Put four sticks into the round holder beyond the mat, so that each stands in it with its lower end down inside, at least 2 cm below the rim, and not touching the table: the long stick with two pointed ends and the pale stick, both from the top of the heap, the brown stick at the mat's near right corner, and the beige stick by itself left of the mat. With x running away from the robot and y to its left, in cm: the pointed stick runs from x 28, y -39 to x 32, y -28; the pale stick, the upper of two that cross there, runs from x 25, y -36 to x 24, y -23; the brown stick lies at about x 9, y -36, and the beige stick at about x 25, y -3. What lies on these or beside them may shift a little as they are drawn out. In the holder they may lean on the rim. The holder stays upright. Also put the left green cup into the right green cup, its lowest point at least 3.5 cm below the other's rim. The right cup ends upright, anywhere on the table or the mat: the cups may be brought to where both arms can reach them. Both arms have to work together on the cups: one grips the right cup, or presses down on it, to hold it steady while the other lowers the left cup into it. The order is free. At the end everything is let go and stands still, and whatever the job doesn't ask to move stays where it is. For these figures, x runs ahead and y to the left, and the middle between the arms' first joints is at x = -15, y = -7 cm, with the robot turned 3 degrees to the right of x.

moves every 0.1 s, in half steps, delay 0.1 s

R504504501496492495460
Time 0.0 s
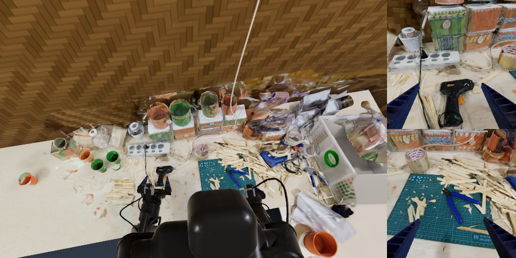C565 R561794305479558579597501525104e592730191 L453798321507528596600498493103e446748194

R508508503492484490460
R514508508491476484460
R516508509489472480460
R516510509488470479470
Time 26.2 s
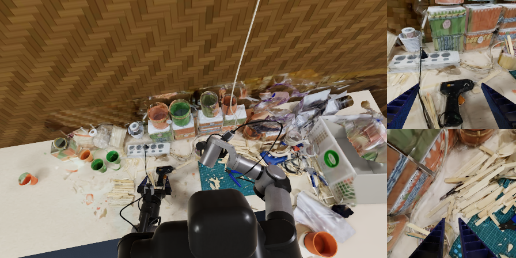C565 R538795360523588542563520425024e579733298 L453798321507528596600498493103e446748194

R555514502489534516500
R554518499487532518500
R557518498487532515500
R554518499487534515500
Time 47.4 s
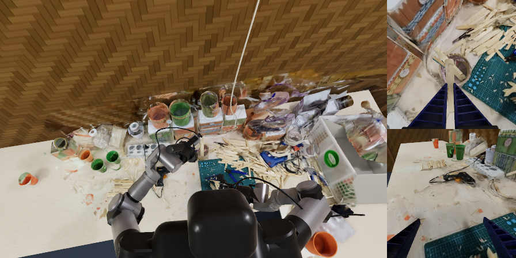C565 R514806306406526520521500598103e614727281 L507790356548574547567503426012e434745273

L531498519515492479490
L527500514511494484490
L520502514511494488490
L518504510508494489490
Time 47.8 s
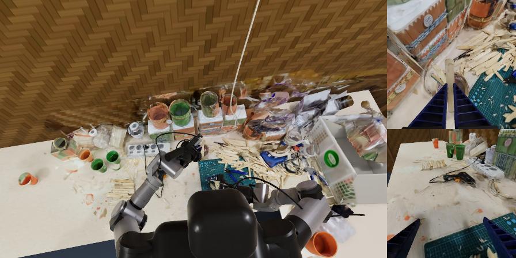C565 R514806306406526520521500598103e614727281 L512790359554562557571502430012e436750268

L513504509506496492490
L510504510506496492490
L511502508507496493490
L511504508505496493490
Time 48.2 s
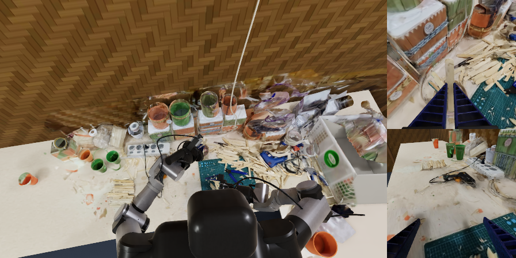C565 R514806306406526520521500598103e614727281 L515790361556555561573500432012e438752265

L510502507505498493490e501500498
L505502503e496498502
L500504500
hold
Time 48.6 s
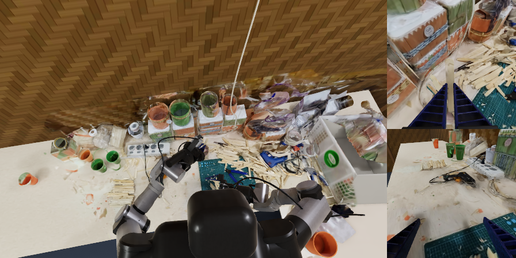C565 R514806306406526520521500598103e614727281 L516790362557553563574499433012e439753264

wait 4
L502520501
L502534501
L501540498
L500534497
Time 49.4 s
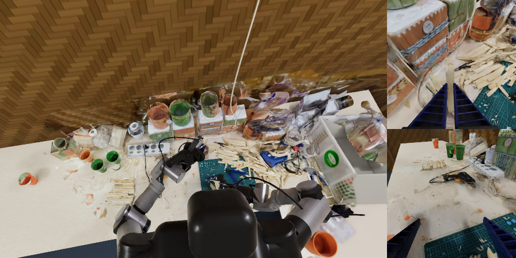C565 R514806306406526520521500598103e614727281 L516795362557552563574500433012e439753264

L501528496
L501522496
L501518498
L501518498
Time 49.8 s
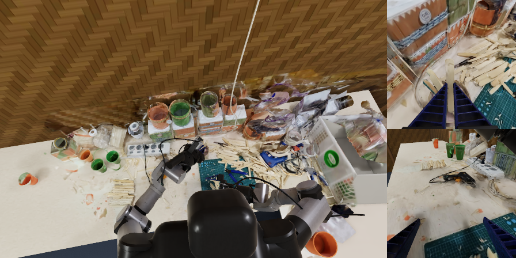C565 R514806306406526520521500598103e614727281 L516799362557552563574500433012e440753264

L501516498
L501516498e495496507
L501512498e494494508
L500506500
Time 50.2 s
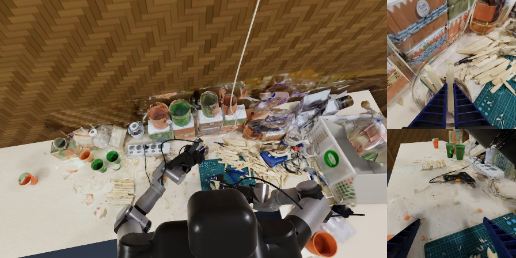C565 R514806306406526520521500598103e614727281 L516802362557553563574500433012e440753264

hold
hold
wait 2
L500500500500500500514
L500498500500500500513
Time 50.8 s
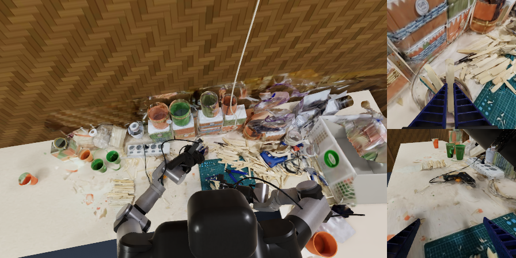C565 R514806306406526520521500598103e614727281 L516803362557553563574500433013e440753265

L500498500500500500511
hold
hold
hold
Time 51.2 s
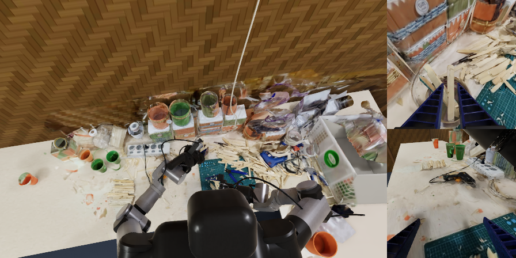C565 R514806306406526520521500598103e614727281 L516802362557553563574500433024e439753264

L483482486498494503512
L466466472497488505512
L452464467497486505507
L443472470495484504500
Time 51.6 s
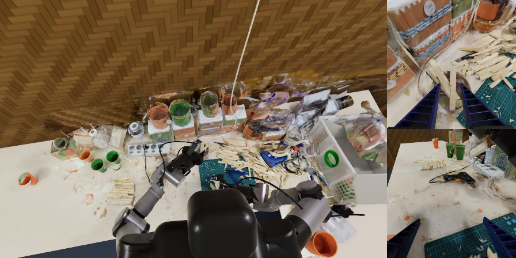C565 R514806306406526520521500598103e614727281 L510798358551556565578501438035e437754259

L436474473495484504500
L464484482498492503500
L458492487498492503500
L440498485495486504500
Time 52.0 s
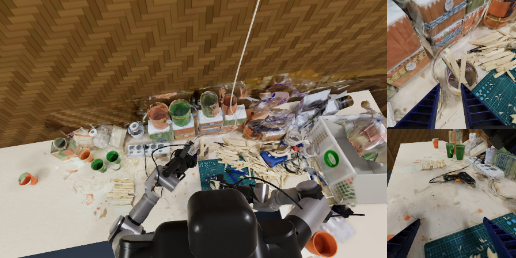C565 R514806306406526520521500598103e614727281 L501794354544559568583501444035e433755253

L425498485497484505500
L456498489498492503500
L454498490498490503500
L441496486495488504500
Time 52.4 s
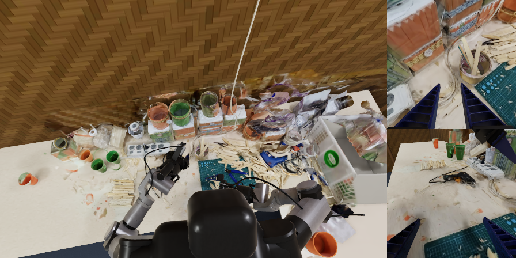C565 R514806306406526520521500598103e614727281 L489793352536562570588503452035e429754248

L427500483494486505500
L455498491498490503500
L456500489498490503500
L441498486495488504500
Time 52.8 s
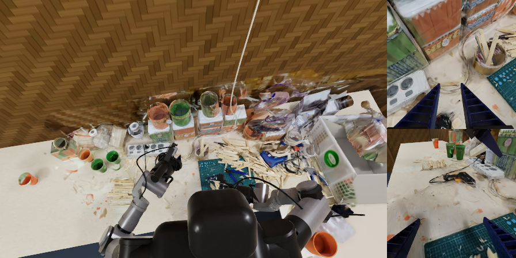C565 R514806306406526520521500598103e614727281 L478793349529564571591505459035e426753244

L424498483494486505500
L455498488498490503500
L456500489498490503500
L441498486496488502500
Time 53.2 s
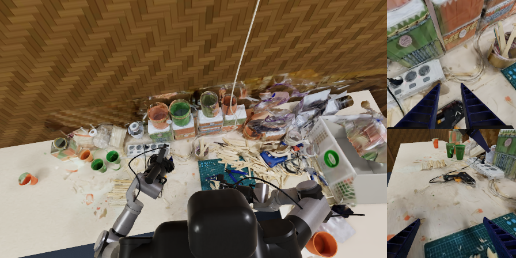C565 R514806306406526520521500598103e614727281 L466792347521567571594507466035e422752241

L425498485495486504500
L455500488498490503500
L458500487498490503500
L441498483495488504500
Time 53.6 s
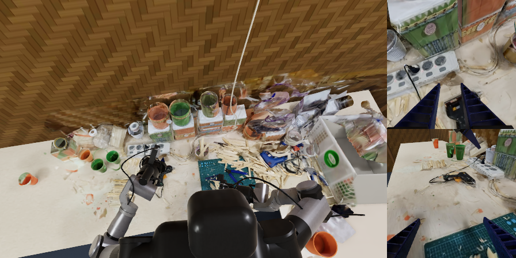C565 R514806306406526520521500598103e614727281 L455792345513569571596509474035e419750237

L424498483494486505500
L455498491496490502500
L456500489496490502500
L443498484497488505500
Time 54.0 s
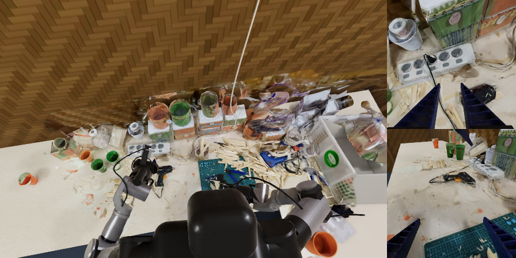C565 R514806306406526520521500598103e614727281 L443791343505571570598511482035e416748235

L425498482495484507500
L455500488496490502500
L454500490496490502500
L440500485495488504500
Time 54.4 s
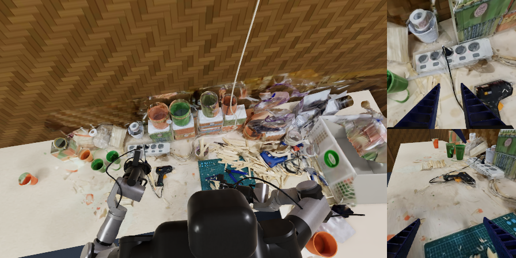C565 R514806306406526520521500598103e614727281 L432790340497573568599513490035e413746233

L425500482495486507500
L453502487498490503500
L452504491496490502500
L437504493495486504500
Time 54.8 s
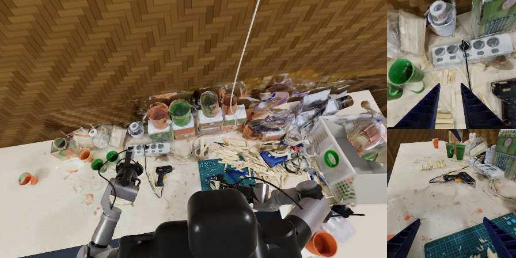C565 R514806306406526520521500598103e614727281 L420790338490574566599516497035e411743231

L430502492494484505500
L453502494495490504500
L467504509498490503500
L471508517498490503500e509510526
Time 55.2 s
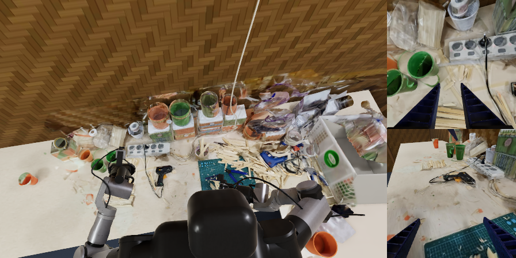C565 R514806306406526520521500598103e614727281 L409790338481576563598520505035e410742233

L476510520496492502500
L480508515496494502500
L484506513499494502500
L487508508
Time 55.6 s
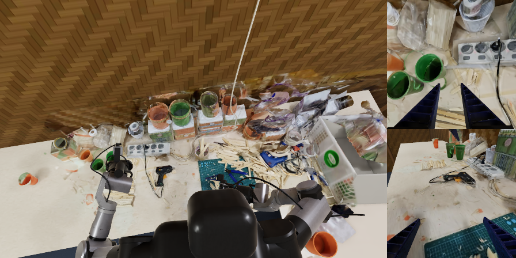C565 R514806306406526520521500598103e614727281 L404792341476576560597522510035e411743237

L490508508499496502500
L490506508
L491506509497496500500
L490506508
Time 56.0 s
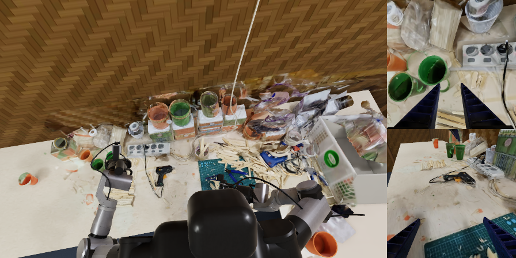C565 R514806306406526520521500598103e614727281 L402793343474576559596523512035e411744239

L495502504
hold
hold
hold
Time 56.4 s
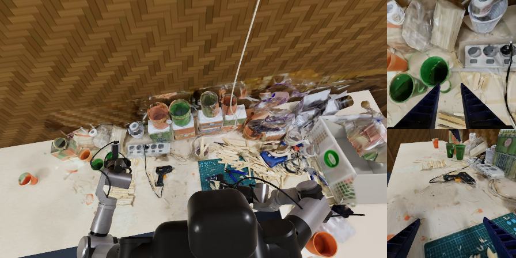C565 R514806306406526520521500598103e614727281 L401793343474577559596523513035e411744241

L491524513
L483540525
L483544525
L490526515
L492522511
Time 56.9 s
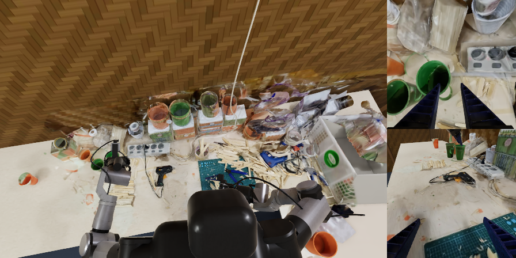C565 R514806306406526520521500598103e614727281 L398799348474577559596523513035e412744244

L492522514
L491522513
L493518510
L496514509
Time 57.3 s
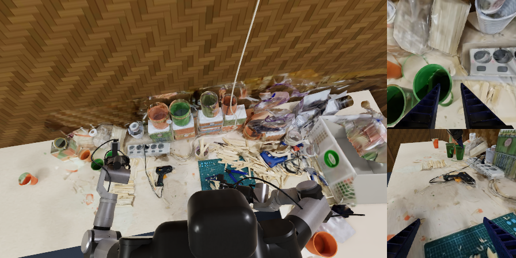C565 R514806306406526520521500598103e614727281 L396803350474577559596523513035e413745246

L497514508
L496512509
L495514507
L497512508
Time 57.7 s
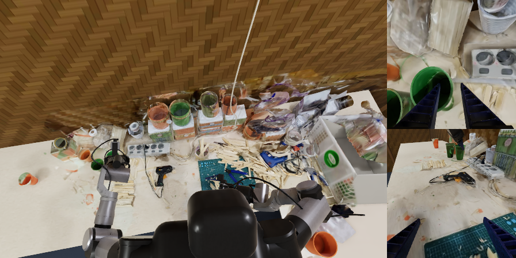C565 R514806306406526520521500598103e614727281 L395805352474577559596523513035e414745247

L498508503
hold
hold
hold
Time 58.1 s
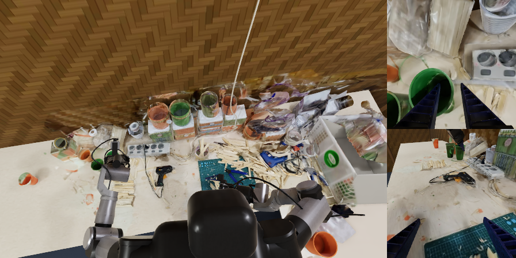C565 R514806306406526520521500598103e614727281 L395806352474577558596523513035e414745248

L502500501500500500465
L502500501500500500465
L503500500500500500478
L501500498500500500495
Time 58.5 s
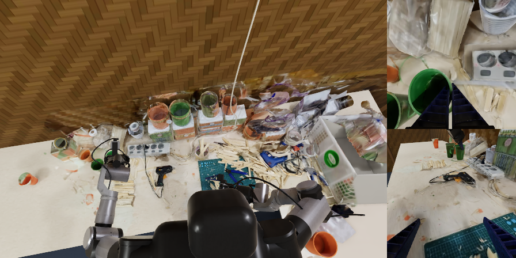C565 R514806306406526520521500598103e614727281 L395806353474577559596523513006e414744248

L501502498500500500495
L501502498500500500495
hold
L506474495500506500495
L512446494500514500495
L532418488502526501495
L556412478502536501495
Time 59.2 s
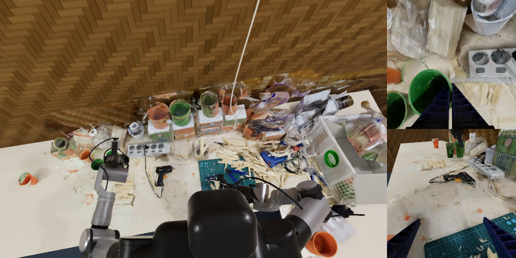C565 R514806306406526520521500598103e614727281 L399797351480577561597523503006e410742245

L567442471502532501495
L564474471502524501495
L568492469500522500495
L543492481500514500495
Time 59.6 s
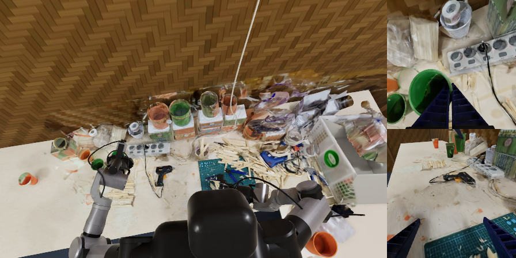C565 R514806306406526520521500598103e614727281 L413790345492577564596523484006e406739238

L545496480500514500495
L557498474500518500495
L569498468500520500495
L545498480502514501495
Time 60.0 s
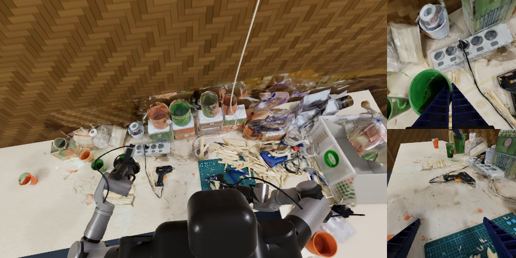C565 R514806306406526520521500598103e614727281 L424790340500577564594522473006e406739235

L545498480500514503495
L556498476500518500495
L569498470500520500495
L545498480500514500495
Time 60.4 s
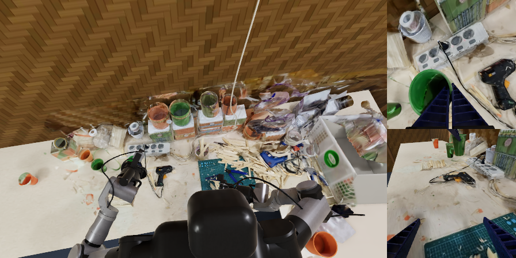C565 R514806306406526520521500598103e614727281 L434790335506577564590523463006e406739232

L546498479500514500495
L557498474502518501495
L568498469502520501495
L546498479500514500495
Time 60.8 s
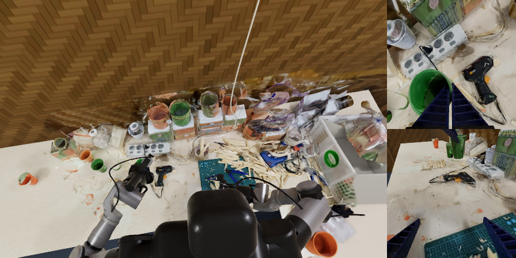C565 R514806306406526520521500598103e614727281 L444790330512577563586523455006e407739230

L545498480500514500495
L557498474500518500495
L568498469500520500495
L545498480500514500495
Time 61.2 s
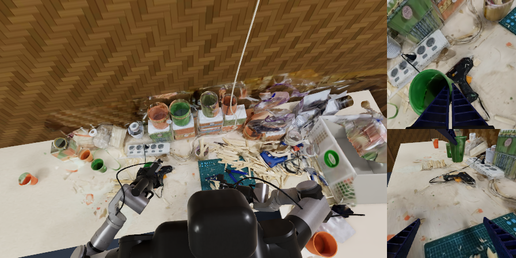C565 R514806306406526520521500598103e614727281 L456790324521577560579523444006e408740229

L547498482502514501495
L558496477502516501495
L572496470501520498495
L547496482501514498495
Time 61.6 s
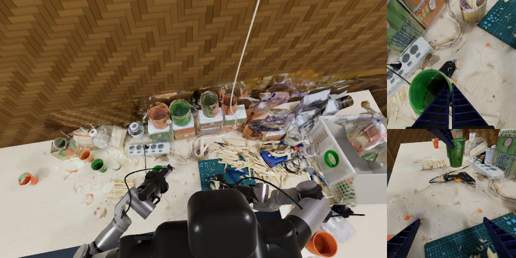C565 R514806306406526520521500598103e614727281 L467790319527577558573523435006e410742229

L547498482500514500495
L558498477502518501495
L569496470503522500495
L545498480501514498495
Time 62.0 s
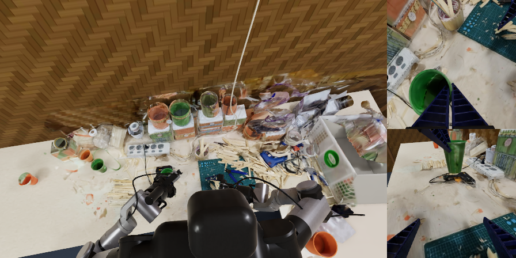C565 R514806306406526520521500598103e614727281 L478790314534577554565523427006e412744231

L543512484500516500495
L551526479502522501495
L555532477502522501495
L535524485500514500495
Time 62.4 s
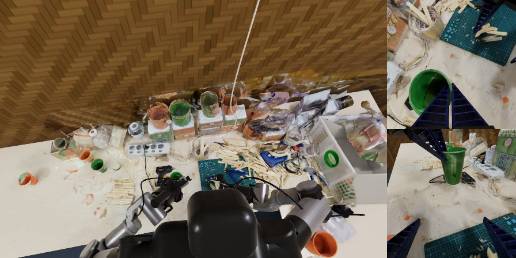C565 R514806306406526520521500598103e614727281 L488794310540577550555523419006e414746231

L520526492500512500495
L513532495500512500495
L511534495500510500495
L507528497500508500495
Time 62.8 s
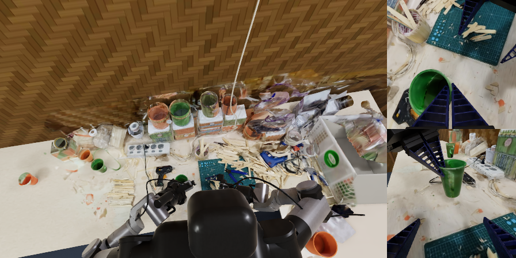C565 R514806306406526520521500598103e614727281 L492800308545576546548523415006e415747232

L506522499500506500495
L504516501502506501495
L506514499
L504514498500504500495
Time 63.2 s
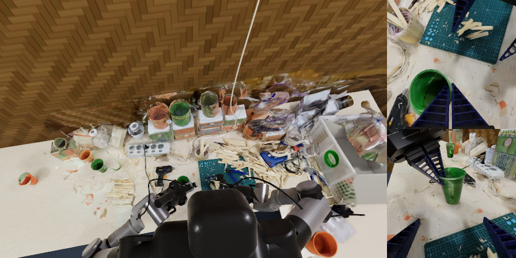C565 R514806306406526520521500598103e614727281 L493804307546577545545523414006e415747232

L503514500500504500495
L503514500499506502495
L502508501
hold
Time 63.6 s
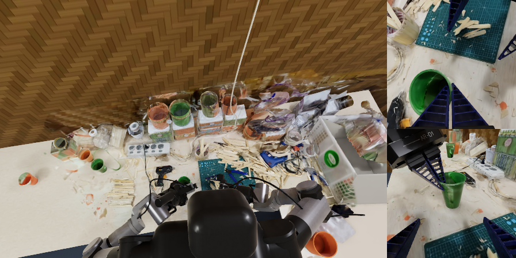C565 R514806306406526520521500598103e614727281 L494806307548577543542523412006e415747232

hold
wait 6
L498504499500500500531
L498504499500500500531
L497502500502500501523
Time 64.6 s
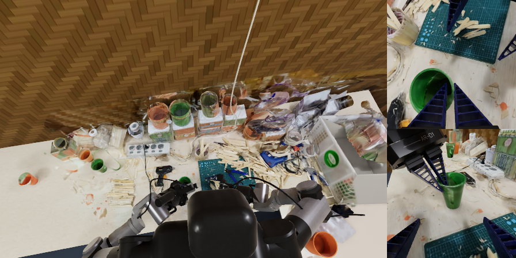C565 R514806306406526520521500598103e614727281 L494806307548577543542523412031e415747233

L499500502502500501505
hold
hold
hold
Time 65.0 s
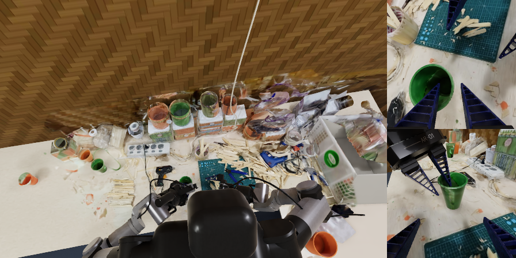C565 R514806306406526520521500598103e614727281 L494807307547577543542523412036e414746232

hold
L488476489500500500540
L477452477500500500540
L452430471501494498540
L437420468502490497534
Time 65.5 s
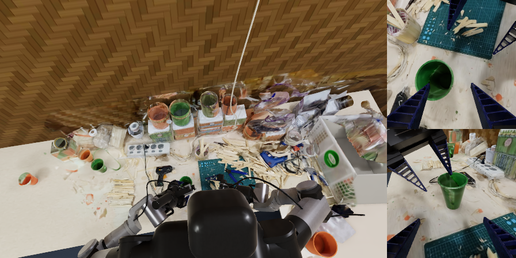C565 R514806306406526520521500598103e614727281 L489798303547577544544523413081e410741228

L428444484505482496522
L428472501506476495509
L433490505503476495500
L433494509505474496500
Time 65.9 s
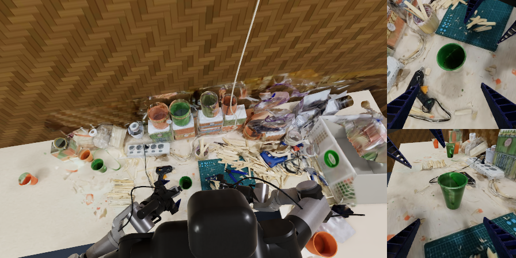C565 R514806306406526520521500598103e614727281 L475791302543573553557524421103e403731217

L429498514506470495500
L440502509503476495500
L438502508503476495500
L430500512506472495500
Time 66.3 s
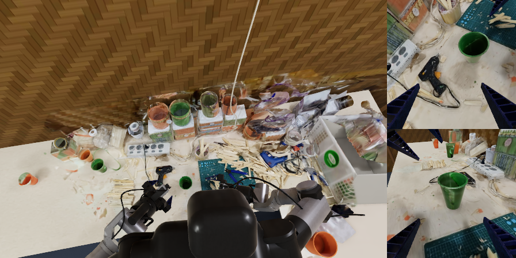C565 R514806306406526520521500598103e614727281 L463790305535569563571524434103e404726208

L439502511505476496500
L439502511503476495500
L429500514505472493500
L437502510505474496500
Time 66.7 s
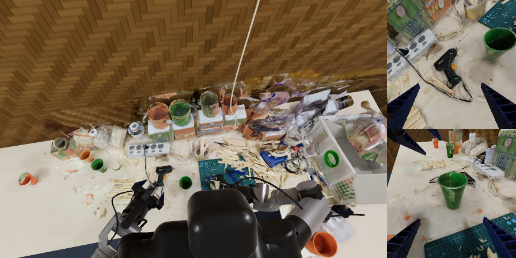C565 R514806306406526520521500598103e614727281 L449790307525565571583523449103e407724200

L437502510505474496500
L430500512505472493500
L439500511503476495500
L439500511505476496500
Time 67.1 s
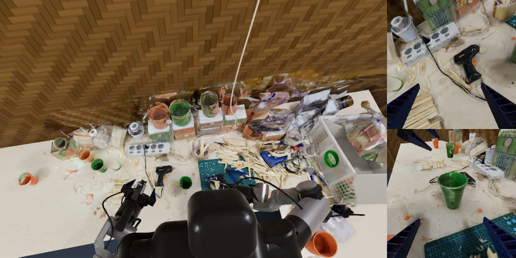C565 R514806306406526520521500598103e614727281 L437790309514562577591522465103e411726195

L430500512506472495500
L437502510503476495500
L439500511503476495500
L432498514506470495500
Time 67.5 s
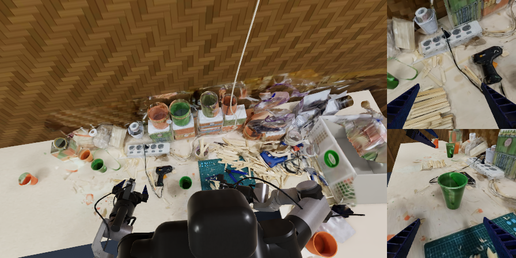C565 R514806306406526520521500598103e614727281 L425790312503559580597519482103e416729193

L440498512506474495500
L440498512506476495500
L431498515506472495500
L439498514505476496500
